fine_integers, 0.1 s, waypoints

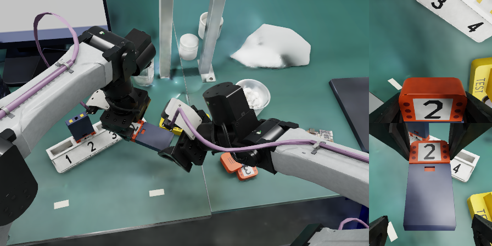R 285 -63 144, 38 66 -65, 86 -51 -1, 78. L 335 22 128, -6 -10 -99, 86 -51 0, 53. Camera -1 -1 707, 49 -15 -86, -16 -98 8
28534,-6269,14422,-21957,-12451,-9976,7788,33529,2202,12794,26709,15266,-1561,5272

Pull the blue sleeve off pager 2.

29184,-5628,14128,-21945,-12484,-9954,7802,33579,2172,12744,26663,15138,-1459,1186
